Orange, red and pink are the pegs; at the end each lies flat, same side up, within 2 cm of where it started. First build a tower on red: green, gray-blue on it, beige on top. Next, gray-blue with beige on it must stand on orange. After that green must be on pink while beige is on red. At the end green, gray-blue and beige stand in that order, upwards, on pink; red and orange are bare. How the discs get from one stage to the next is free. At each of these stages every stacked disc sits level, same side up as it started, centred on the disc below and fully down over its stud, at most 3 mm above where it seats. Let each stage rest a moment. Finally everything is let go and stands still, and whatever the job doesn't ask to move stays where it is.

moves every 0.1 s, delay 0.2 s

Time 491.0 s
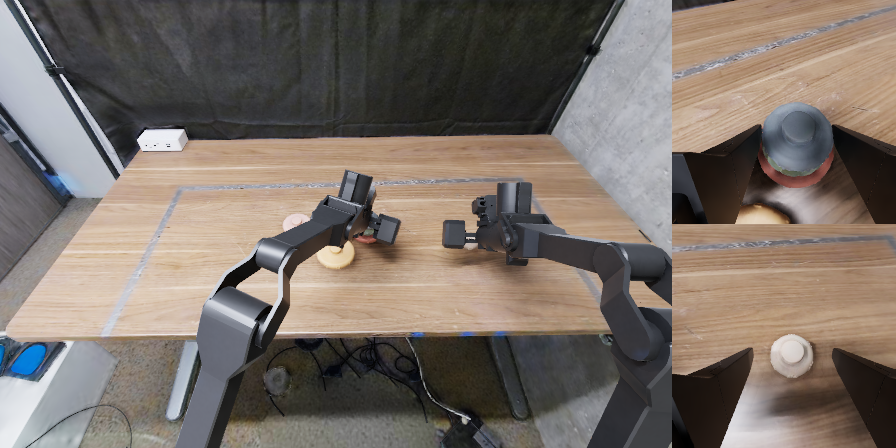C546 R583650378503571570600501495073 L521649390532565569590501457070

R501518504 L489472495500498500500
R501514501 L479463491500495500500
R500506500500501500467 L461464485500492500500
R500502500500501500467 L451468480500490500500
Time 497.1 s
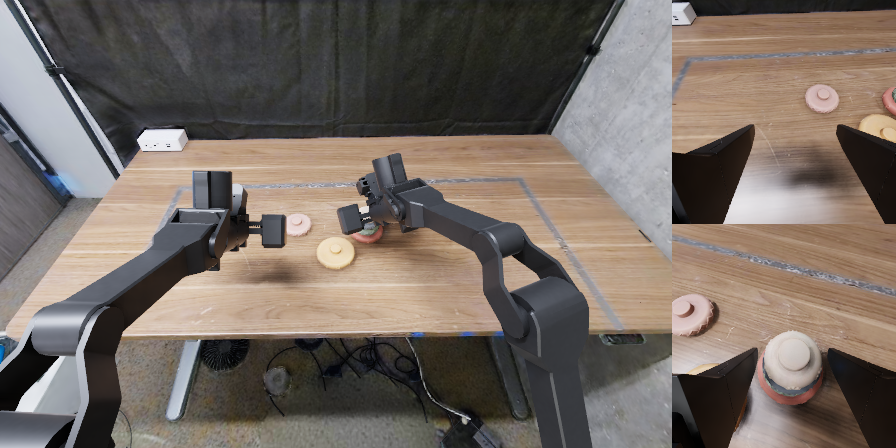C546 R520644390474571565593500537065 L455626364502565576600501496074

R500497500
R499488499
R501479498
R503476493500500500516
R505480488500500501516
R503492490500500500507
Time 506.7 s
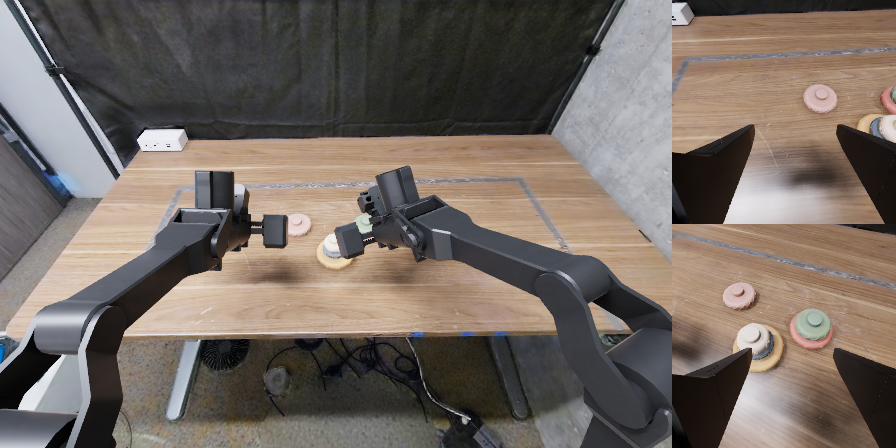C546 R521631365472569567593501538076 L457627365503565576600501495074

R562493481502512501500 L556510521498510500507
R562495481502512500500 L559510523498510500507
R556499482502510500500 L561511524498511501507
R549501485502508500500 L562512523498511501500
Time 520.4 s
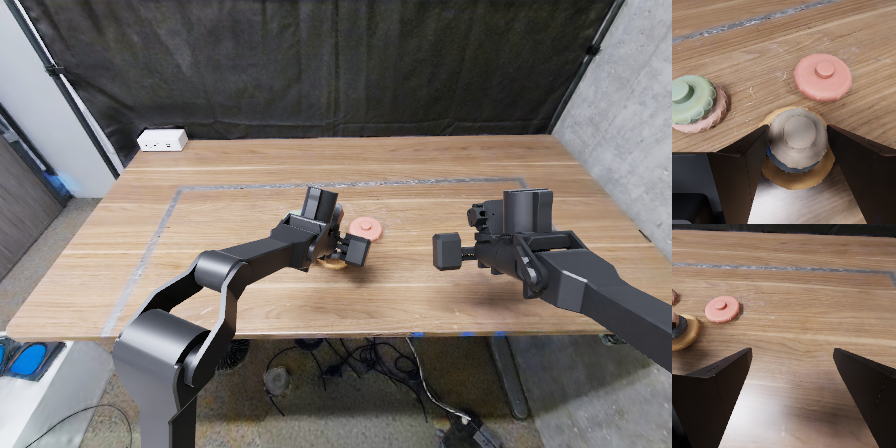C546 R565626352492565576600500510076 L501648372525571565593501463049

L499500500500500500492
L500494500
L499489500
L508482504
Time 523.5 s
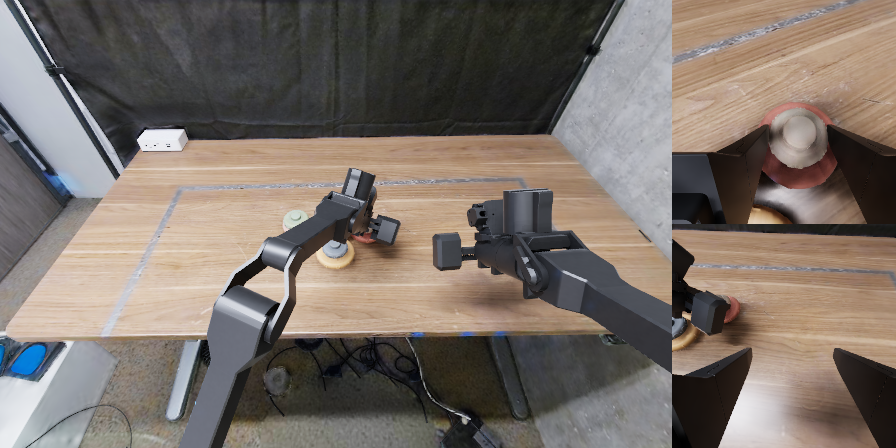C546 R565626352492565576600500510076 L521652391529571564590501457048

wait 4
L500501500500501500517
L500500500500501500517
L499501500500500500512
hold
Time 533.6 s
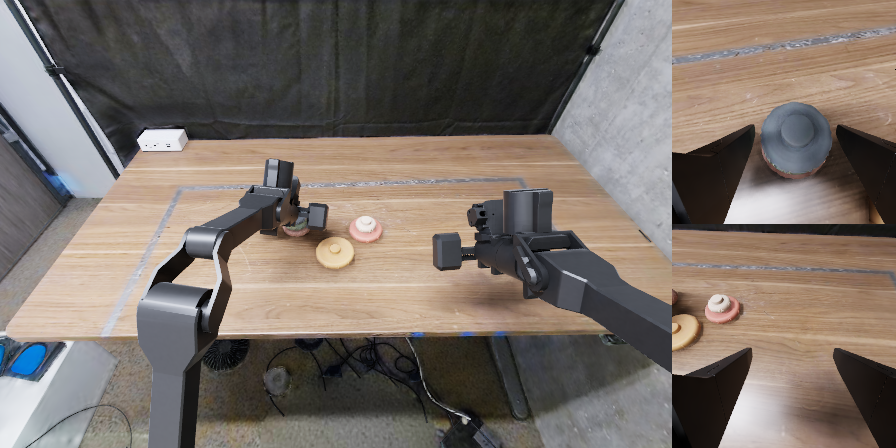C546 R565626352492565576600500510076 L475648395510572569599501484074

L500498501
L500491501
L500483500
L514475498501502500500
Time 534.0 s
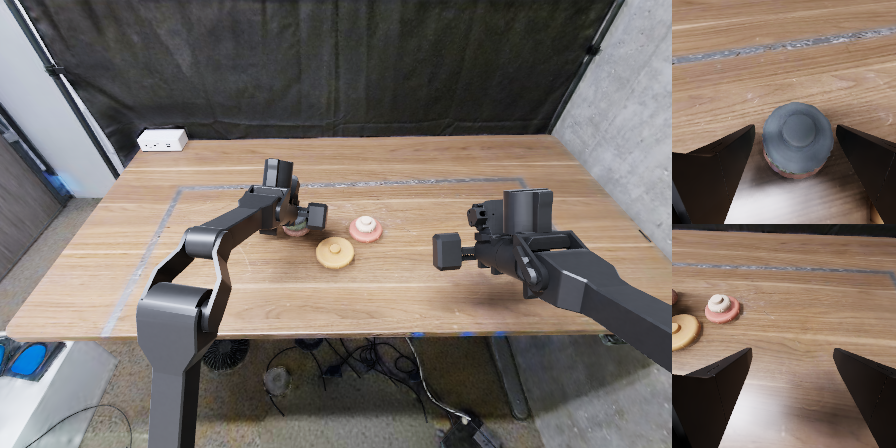C546 R565626352492565576600500510076 L475648395510572569599501484074

L528471495501505500500
L547479492501509500500
L558488490500511500500
L563498490500511500500
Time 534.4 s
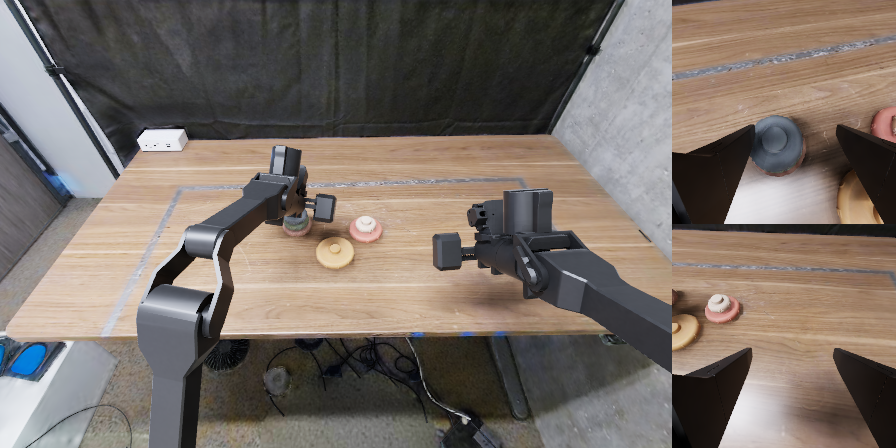C546 R565626352492565576600500510076 L483639394514571569598501479074

L563506490500511500500
L555511492501510499500
L547511494501508499500
L532509496501506500500
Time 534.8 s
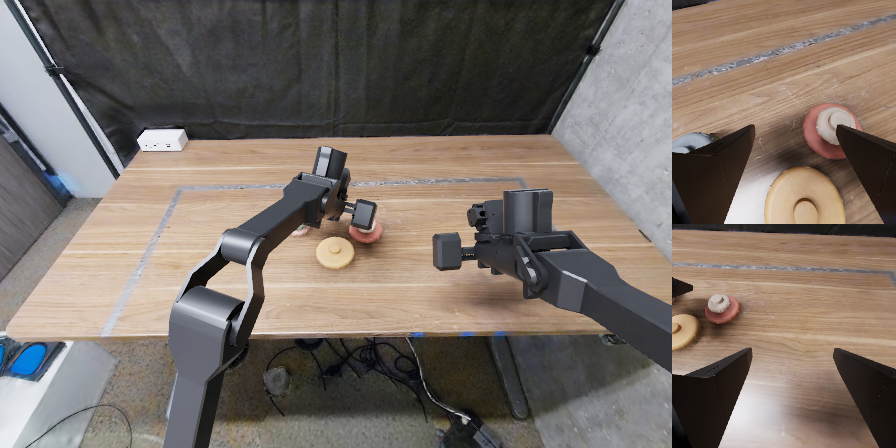C546 R565626352492565576600500510076 L507640389524572565593501464074

L520506498501504500500
L509503499
L502499501
L501498501
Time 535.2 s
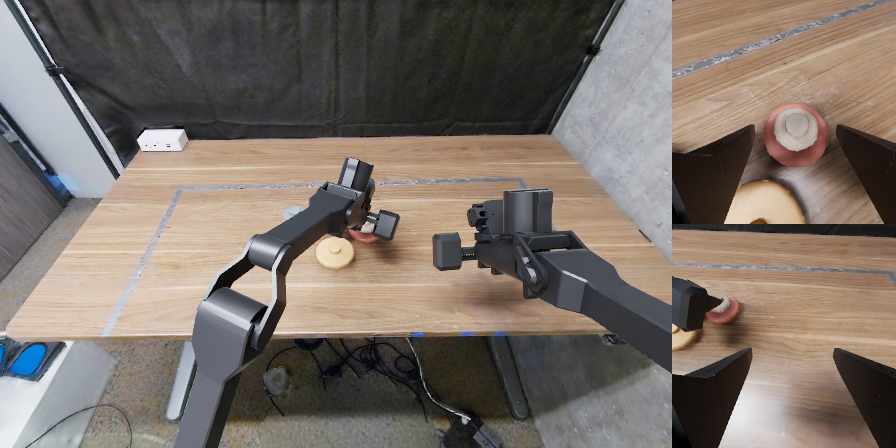C546 R565626352492565576600500510076 L519644387529571564590501457074

L500498501
L500498501
hold
hold
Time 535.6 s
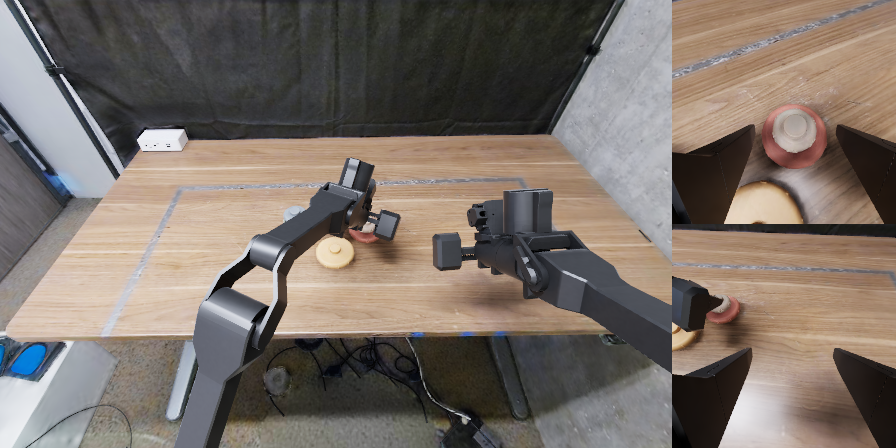C546 R565626352492565576600500510076 L519644388529571564590501457074

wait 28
L501503505
L504508509
L504513509
L503519506
L501519503
L501514501
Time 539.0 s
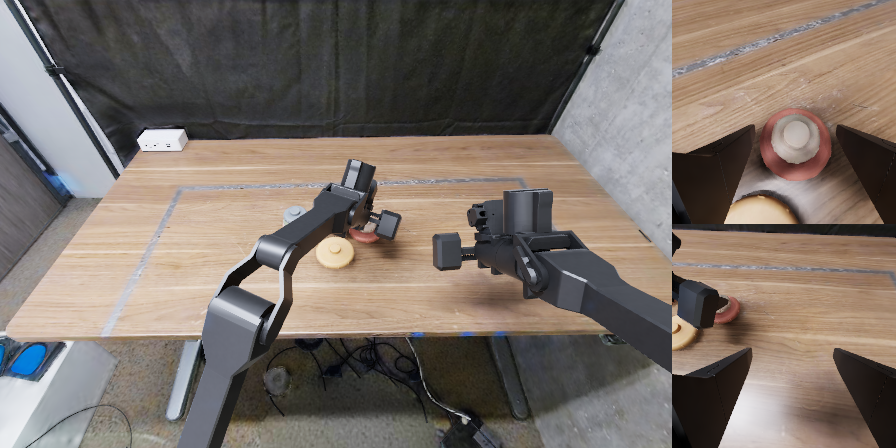C546 R565626352492565576600500510076 L520646390529571564590501457074

L500507500500500500466
L500503500500500500466
L500500500500500500480
L500501500499500500492
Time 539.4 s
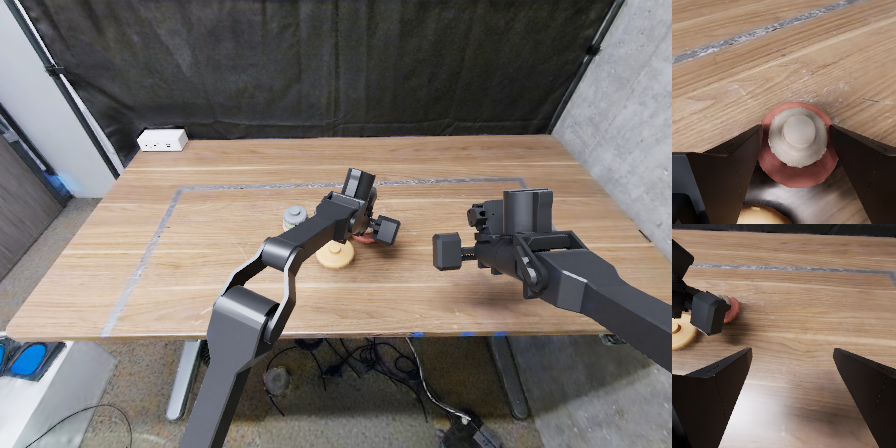C546 R565626352492565576600500510076 L521652391529571564590501457054

L500500500500500500492
L500500500500500500492
L499494500
L500485500
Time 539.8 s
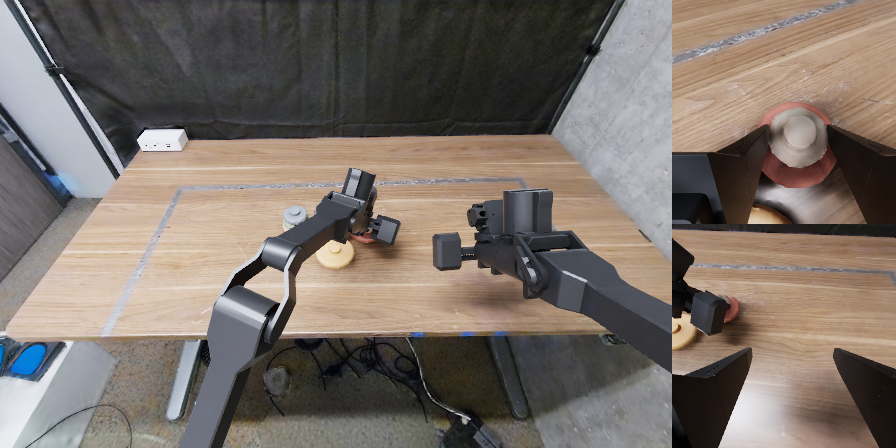C546 R565626352492565576600500510076 L521652391529571564590501457048

L490474498500497500490
L480465497500493500490
L458471493500489500490
L439478491500485500490
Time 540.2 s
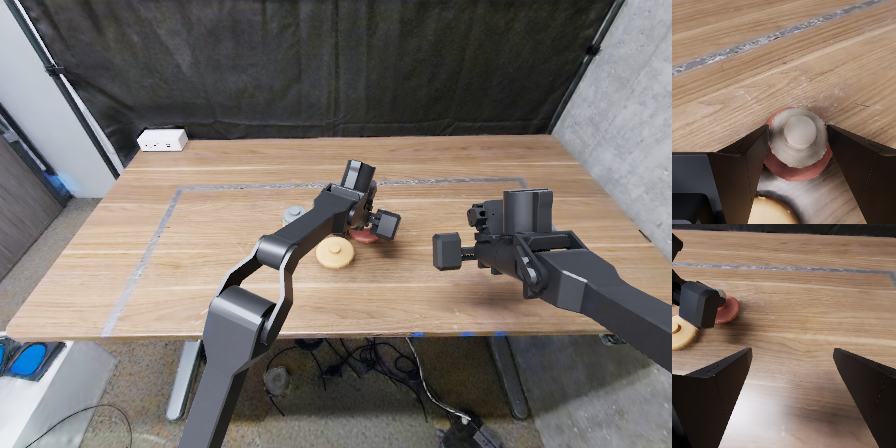C546 R565626352492565576600500510076 L519645390528571564591501459048

L434491491500485500490
L439498492500486500490
L459502493500491499490
L473503496500494499490
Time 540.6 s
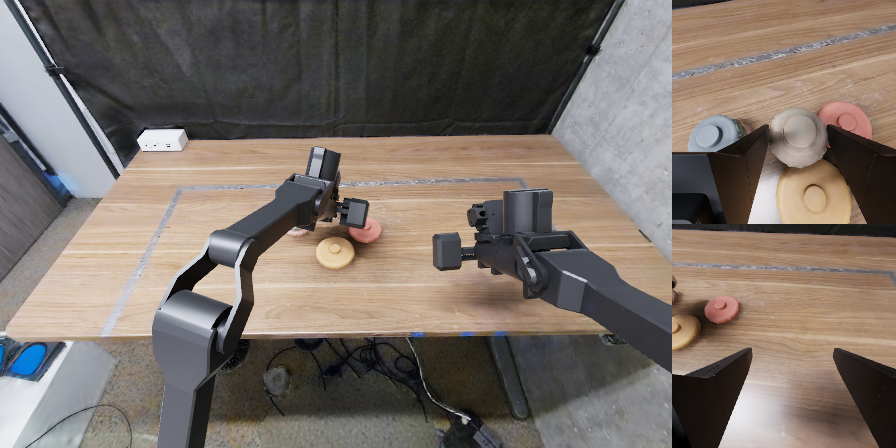C546 R565626352492565576600500510076 L496637387515571568597502477048

L488501498
L497500499
hold
hold
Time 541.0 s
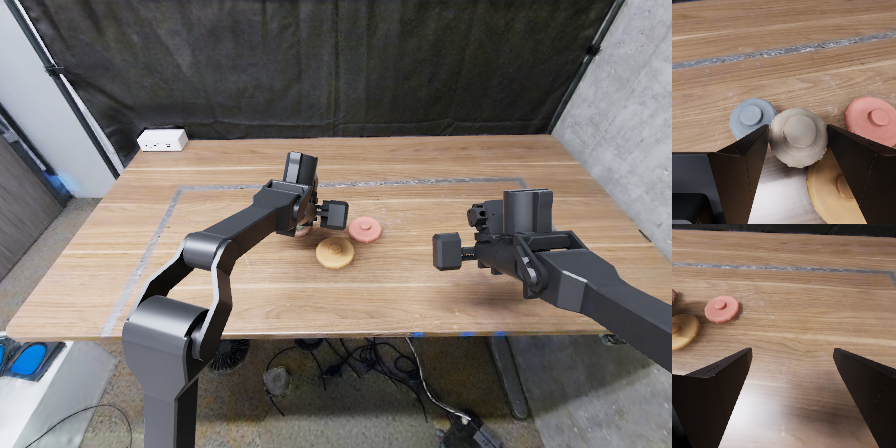C546 R565626352492565576600500510076 L487638386511571569599501484048

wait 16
L494500505
L488498510
L479501516
L473503521
L477505518
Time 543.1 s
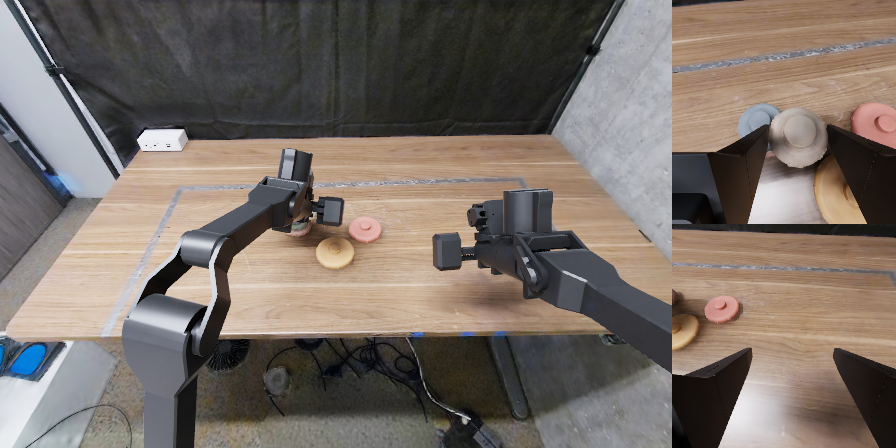C546 R565626352492565576600500510076 L483637389510571570599501485048

L483505513500500501490
L493506506
L497508503
L499508501
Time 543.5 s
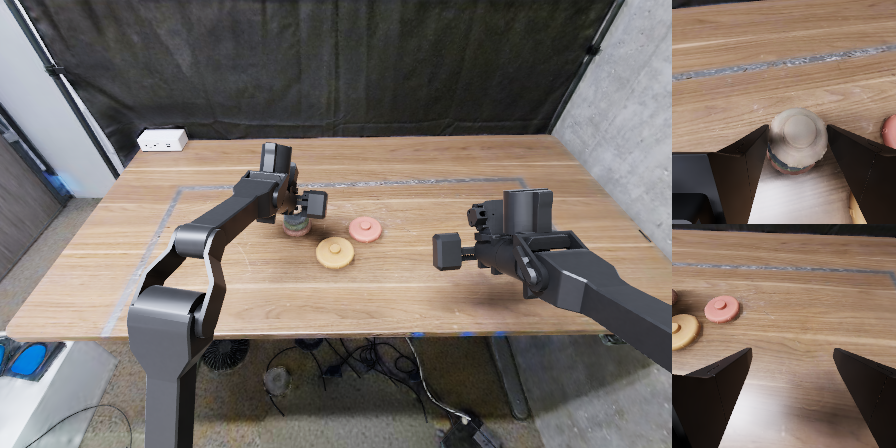C546 R565626352492565576600500510076 L475639395510571570599501485048

L500509500
L500509500
L500510499
L500505500
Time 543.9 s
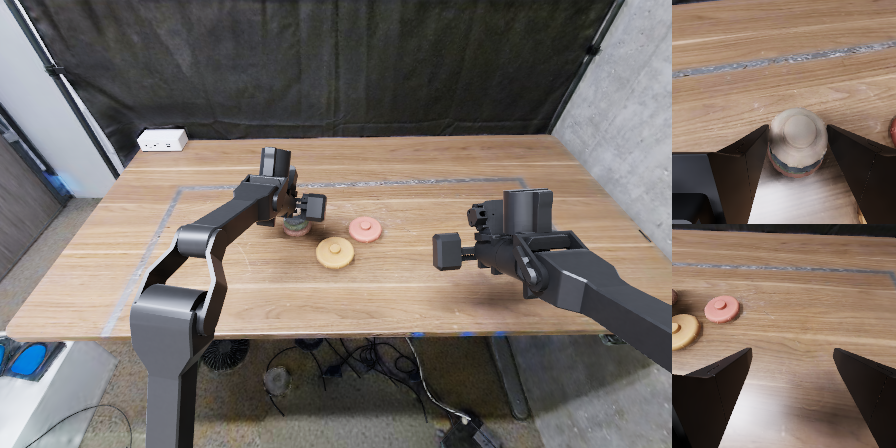C546 R565626352492565576600500510076 L474642396510571570599501485048

L500505499
L500504499
L499505499
L499505499
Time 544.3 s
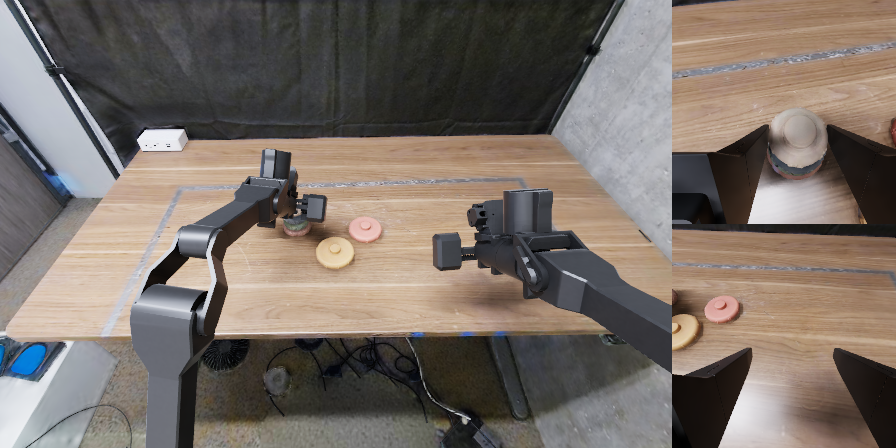C546 R565626352492565576600500510076 L475642396510570571599501485048

L501504499
L500505499
L500504499
L500504499
L500504499
L500505499
L500504499
L500504499
L500497499
L500491498
L501493498
L501496499
L501501499
L501503499
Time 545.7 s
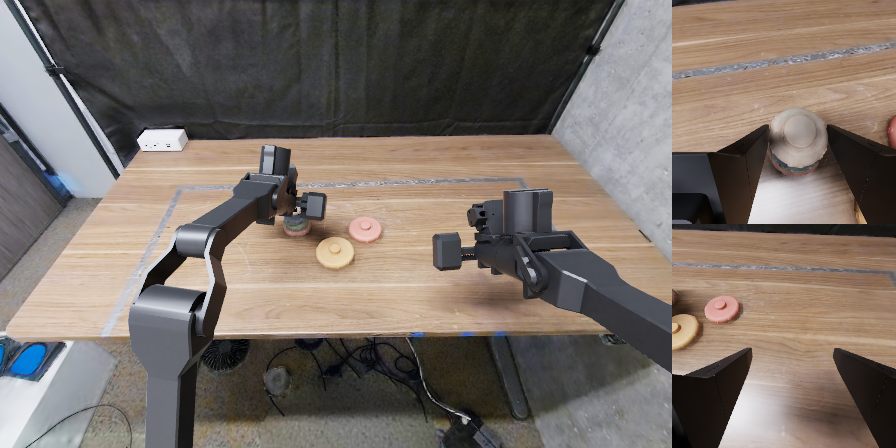C546 R565626352492565576600500510076 L475640395510571570599501485048

L500505500
L500508500
L500509500
L500509500
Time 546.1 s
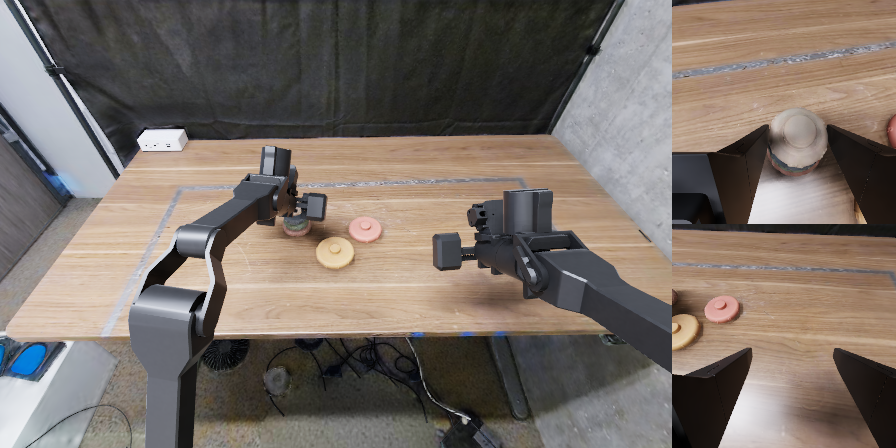C546 R565626352492565576600500510076 L475641395510571570599501485048

L500506500
L500503499
hold
hold
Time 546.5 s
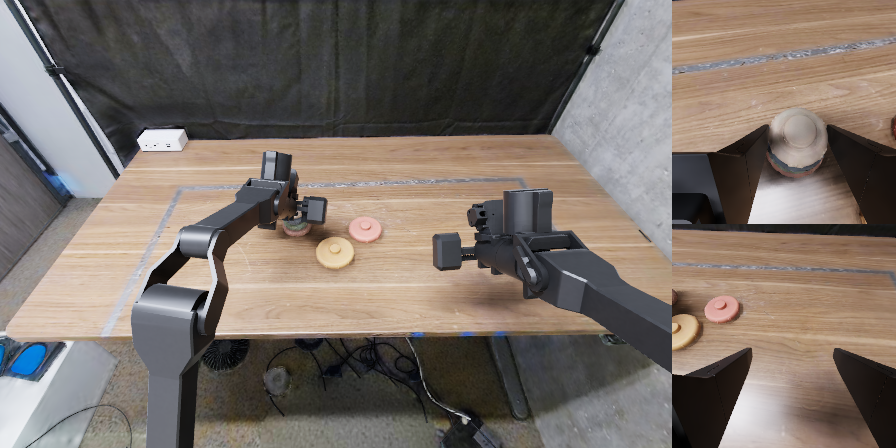C546 R565626352492565576600500510076 L475643395510571570599501485048

hold
hold
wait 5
L500500500499500500517
L500500500499501500517
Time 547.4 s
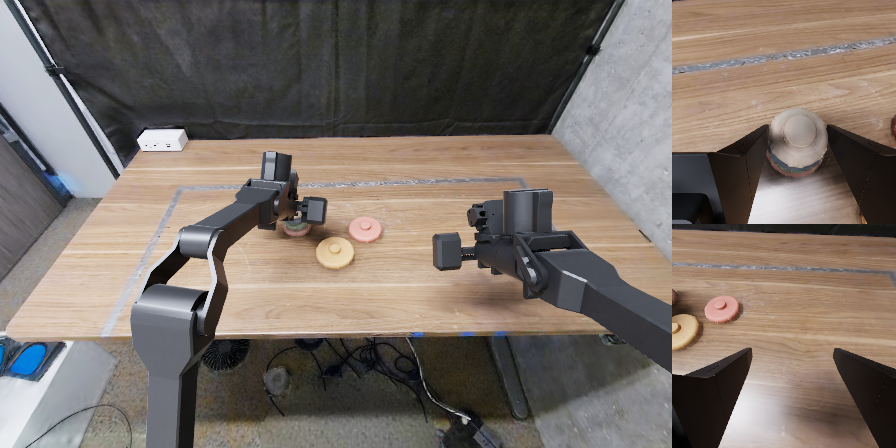C546 R565626352492565576600500510076 L475643395510571570599501485048

L499501501500500500513
hold
hold
hold
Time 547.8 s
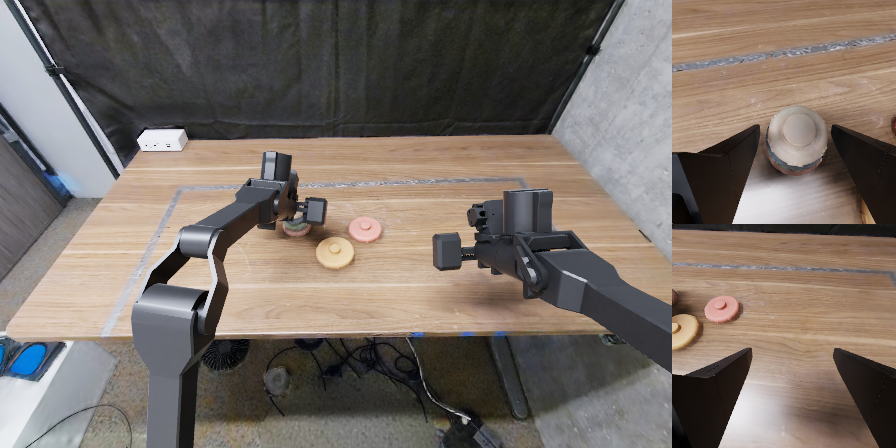C546 R565626352492565576600500510076 L475644395510572569599501484065

hold
L499490500
L500481499
L498466490
L497457481
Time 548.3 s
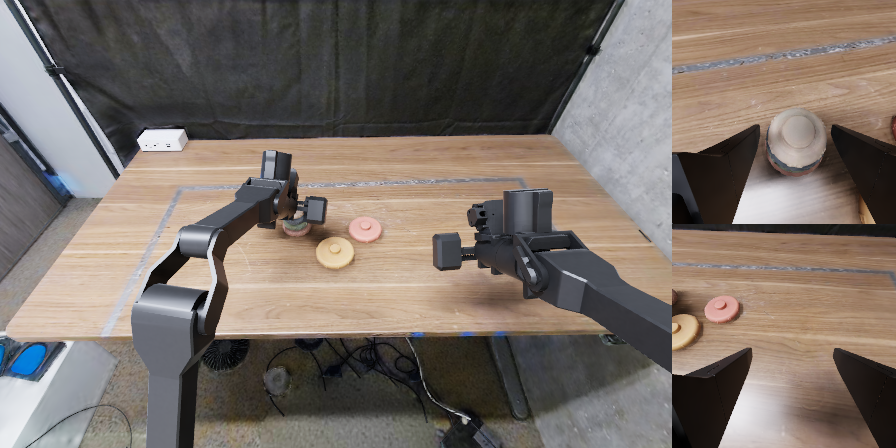C546 R565626352492565576600500510076 L475642395510571569599501484065

L495462468
L494469459
L495486465
L496496476
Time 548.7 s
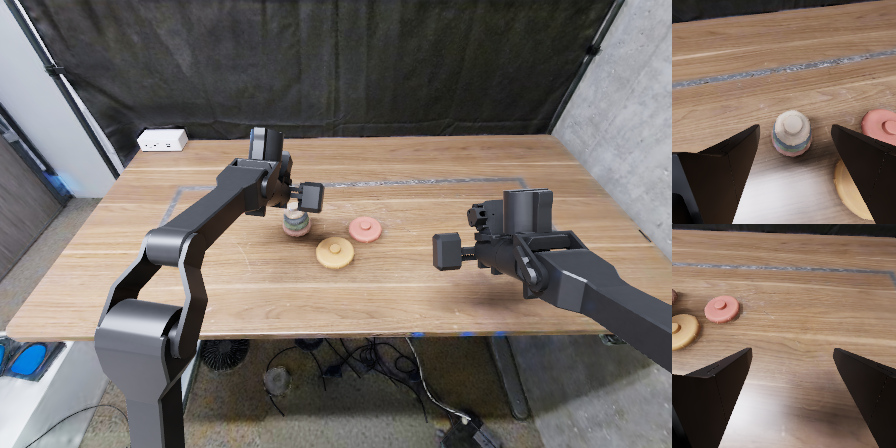C546 R565626352492565576600500510076 L473626386510571570599501484065

L498501489
L500500496
hold
hold
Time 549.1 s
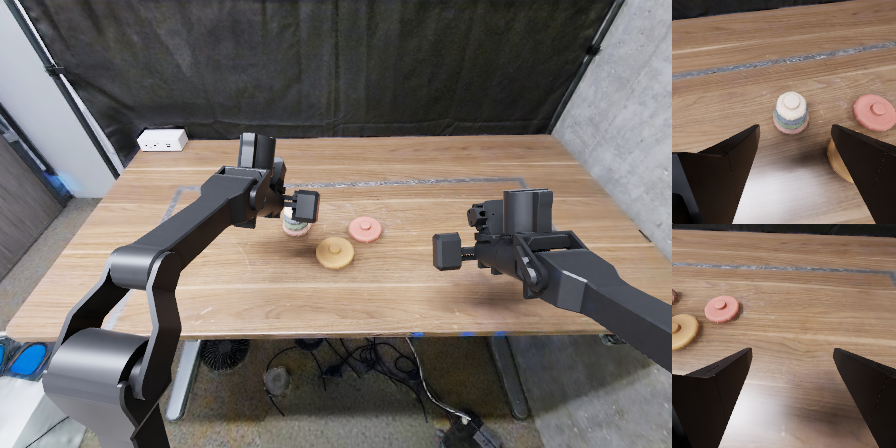C546 R565626352492565576600500510076 L472624378510571569599501484065

hold
hold
hold
hold
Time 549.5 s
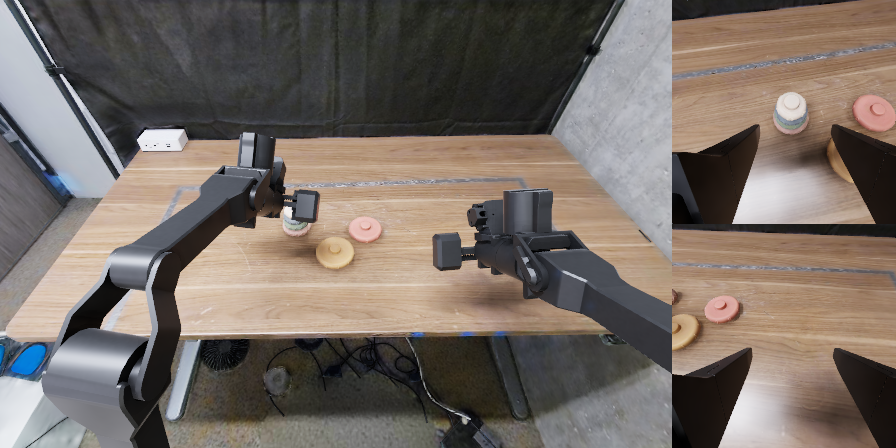C546 R565626352492565576600500510076 L472624378510571570599501484065

hold
hold
hold
hold
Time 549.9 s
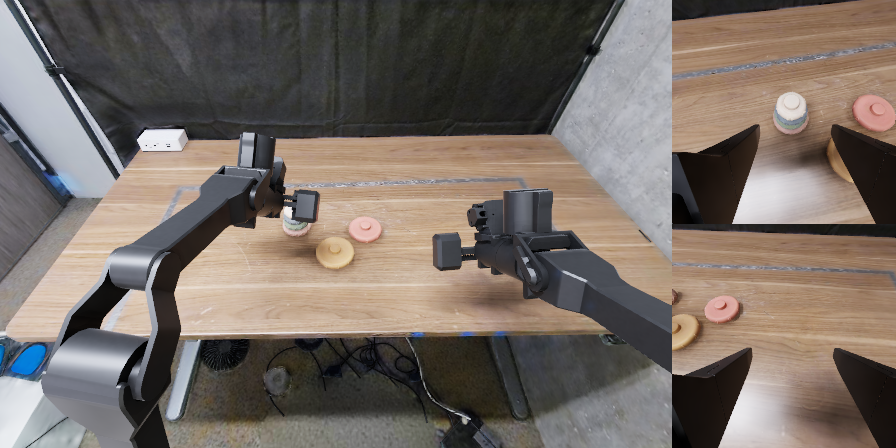C546 R565626352492565576600500510076 L472624378510571570599501484065

hold
hold
hold
hold
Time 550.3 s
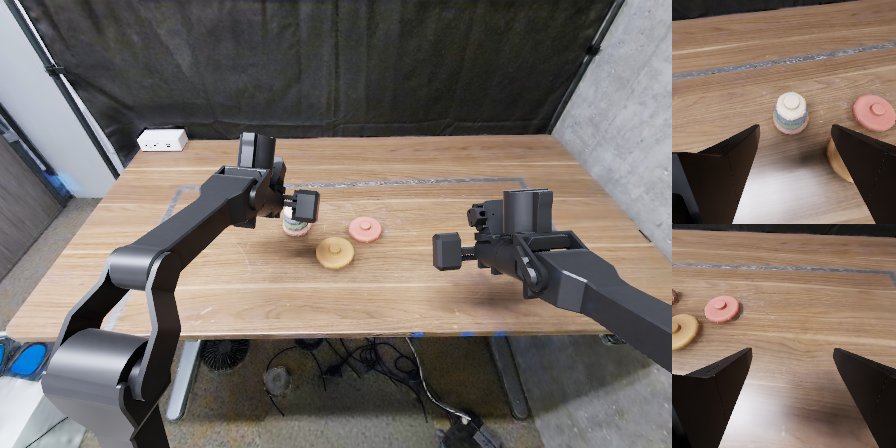C546 R565626352492565576600500510076 L472624378510571570599501484065

done
